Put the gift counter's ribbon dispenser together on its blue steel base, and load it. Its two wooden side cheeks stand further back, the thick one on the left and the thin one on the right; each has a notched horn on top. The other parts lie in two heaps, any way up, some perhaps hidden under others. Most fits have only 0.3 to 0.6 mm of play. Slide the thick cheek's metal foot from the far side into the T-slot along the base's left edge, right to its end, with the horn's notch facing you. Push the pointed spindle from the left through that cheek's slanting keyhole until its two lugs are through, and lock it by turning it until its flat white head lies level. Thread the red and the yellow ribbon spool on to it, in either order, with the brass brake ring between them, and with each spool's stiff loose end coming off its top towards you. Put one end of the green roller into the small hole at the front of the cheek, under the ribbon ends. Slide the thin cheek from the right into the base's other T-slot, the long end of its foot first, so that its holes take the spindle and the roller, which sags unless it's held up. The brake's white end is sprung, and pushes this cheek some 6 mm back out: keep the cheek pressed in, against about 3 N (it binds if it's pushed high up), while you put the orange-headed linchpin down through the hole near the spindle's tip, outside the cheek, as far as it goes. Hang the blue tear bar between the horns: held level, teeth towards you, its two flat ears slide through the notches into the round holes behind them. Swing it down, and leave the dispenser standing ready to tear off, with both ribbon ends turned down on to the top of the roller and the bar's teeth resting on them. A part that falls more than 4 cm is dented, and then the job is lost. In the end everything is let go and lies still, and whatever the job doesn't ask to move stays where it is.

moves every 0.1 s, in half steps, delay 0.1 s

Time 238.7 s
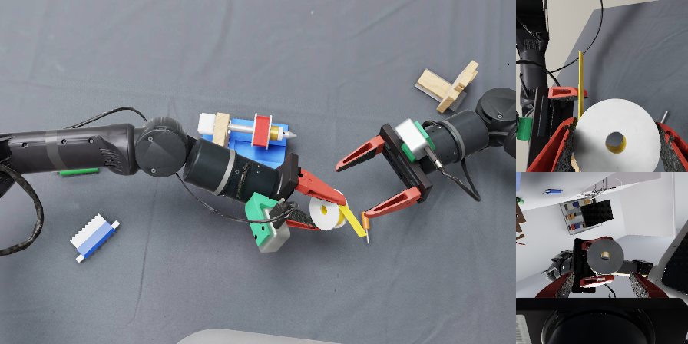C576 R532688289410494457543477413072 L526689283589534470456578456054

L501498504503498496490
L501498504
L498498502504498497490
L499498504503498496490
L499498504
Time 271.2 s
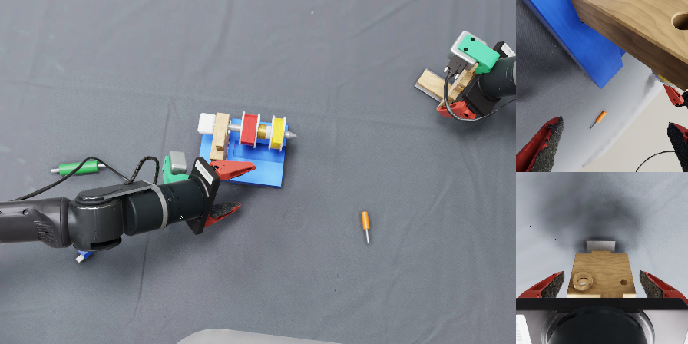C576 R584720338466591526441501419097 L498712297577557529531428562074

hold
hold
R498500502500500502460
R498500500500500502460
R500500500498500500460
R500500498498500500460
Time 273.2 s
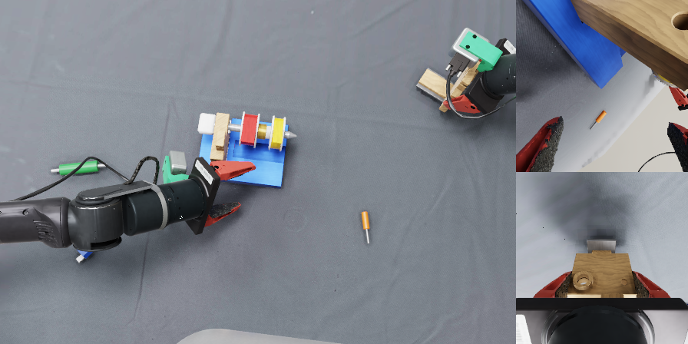C576 R584717338466591525442500419074 L498712297577557529531428562074

R504494503
R502496502
hold
R489500495500498500490
R478502489500494500490
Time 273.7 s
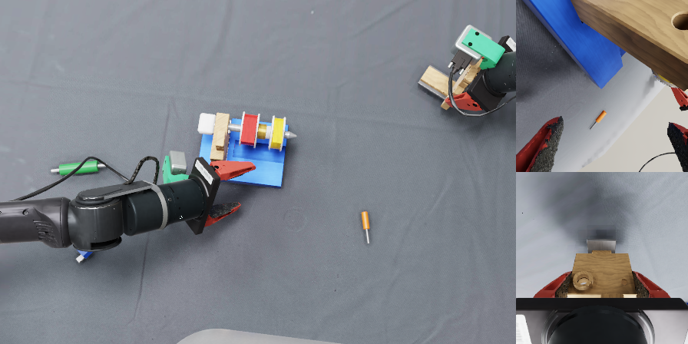C576 R584716338466591525442500419074 L498712297577557529531428562074

R472504486500492500490
R472506484498492500490
R471508482498492500490
R469508482498492500490
R472508484500494500490
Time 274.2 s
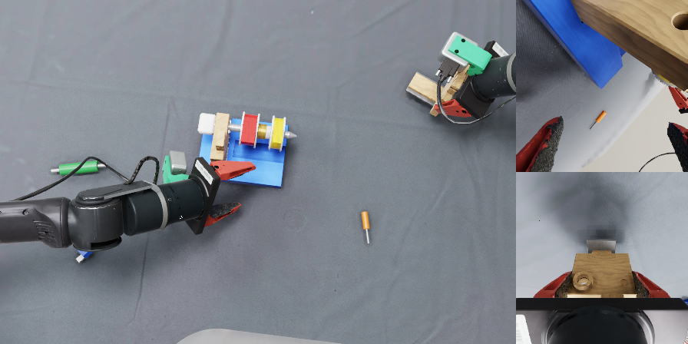C576 R579716336464590523446500416074 L498712297577557529531428562074

R474506485500494498490
R470506484500492500490
R469506482498490500490
R467506482498490500490
R465506482500492500490
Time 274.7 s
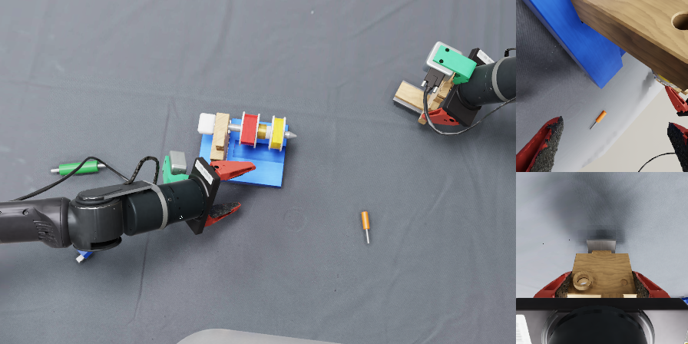C576 R573716332463591521450500413074 L498712297577557529531428562074

R461506481500490500490
R463506481498490500490
R474506487498494500490
R474506487500494500490
R470506484500492498490
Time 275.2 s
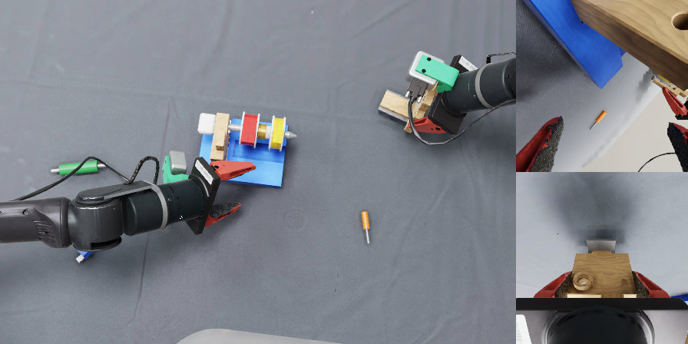C576 R567716329462591518455499411074 L498712297577557529531428562074

R463506481500490500490
R463506481500490500490
R463506481500492500490
R465506480500492500490
R465506480498490500490
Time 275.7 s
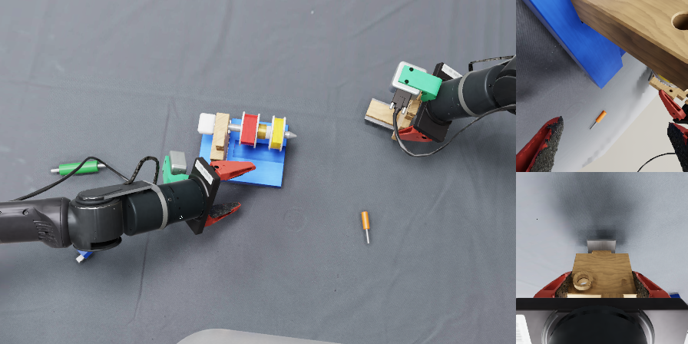C576 R561716326461591517460500408074 L498712297577557529531428562074

R474506485498492500490
R474504487500494500490
R470504484500492500490
R465506480500492500490
R463506481500492500490
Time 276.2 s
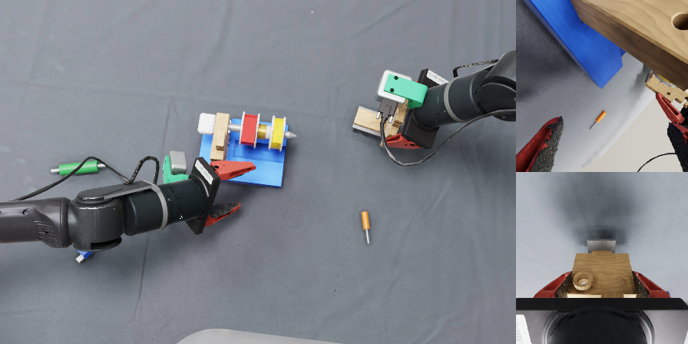C576 R556716323461591515465500406074 L498712297577557529531428562074

R463506479498490500490
R463506481498490500490
R463506481500490500490
R474504485500494500490
R474504485500494500490
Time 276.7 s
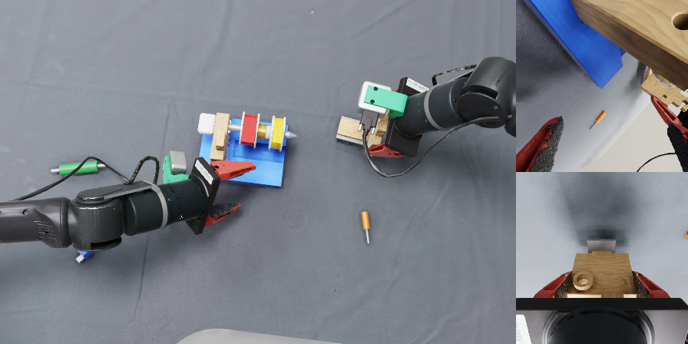C576 R549717320460591512471500404074 L498712297577557529531428562074

R472504484500494500490
R463506479500492502490
R463506479500490502490
R465506480500492500490
R467504482500492500490
